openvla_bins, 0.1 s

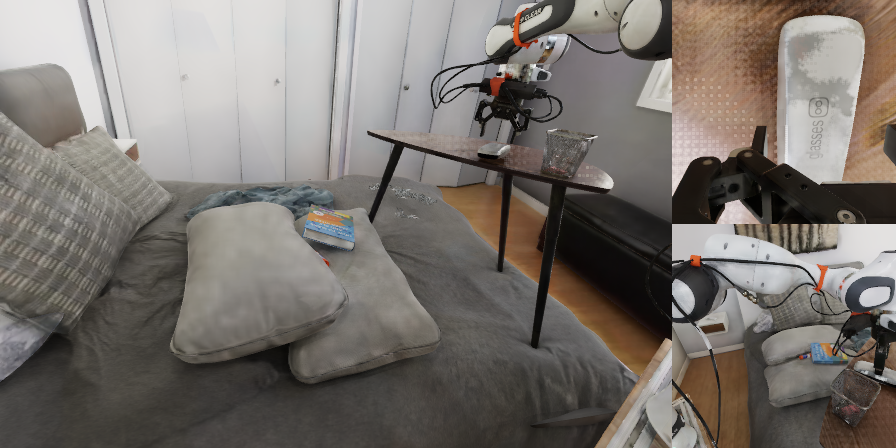R 482 -254 1077, -3 84 55, -79 -35 50, 84. Camera 245, 6 -89 -44

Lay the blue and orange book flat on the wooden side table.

123 114 117 128 128 128 245
